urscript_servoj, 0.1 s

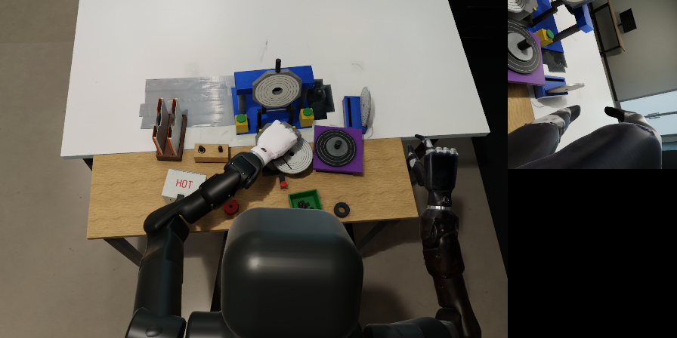R joints -11 -43 1 -16 -35 14 -7, 488 -338 232, 86 43 -28, 40 -21 89, 26, tips -19 84 181, -20 129 191, -27 87 128, -44 92 126, -64 97 121. L joints -51 15 -46 8 52 14 -25, 528 -52 94, 28 -33 -90, 68 -59 43, 26, tips -2 103 163, -4 153 169, 13 111 115, 30 104 112, 46 110 111. Camera -16 42 1180, 40 1 -92, 5 -100 1
servoj([-0.1996, -0.7420, 0.0213, -0.2707, -0.6100, 0.2373, -0.1295]) # right
rq_move(190) # right
set_thumb([-0.019, 0.084, 0.181]) # right
set_index([-0.020, 0.129, 0.191]) # right
set_middle([-0.027, 0.087, 0.128]) # right
set_ring([-0.044, 0.092, 0.126]) # right
set_little([-0.064, 0.097, 0.121]) # right
servoj([-0.8841, 0.2584, -0.8011, 0.1414, 0.9114, 0.2405, -0.4307]) # left
rq_move(183) # left
set_thumb([-0.002, 0.103, 0.163]) # left
set_index([-0.004, 0.153, 0.169]) # left
set_middle([0.013, 0.111, 0.115]) # left
set_ring([0.030, 0.104, 0.112]) # left
set_little([0.046, 0.110, 0.111]) # left

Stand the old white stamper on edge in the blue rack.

servoj([-0.1820, -0.5961, 0.0675, -0.3087, -0.8091, 0.2330, -0.1176]) # right
rq_move(176) # right
set_index([-0.020, 0.128, 0.191]) # right
servoj([-0.8971, 0.2647, -0.7873, 0.1229, 0.8975, 0.2406, -0.4539]) # left
rq_move(166) # left
set_thumb([-0.002, 0.104, 0.163]) # left
set_index([-0.004, 0.152, 0.168]) # left
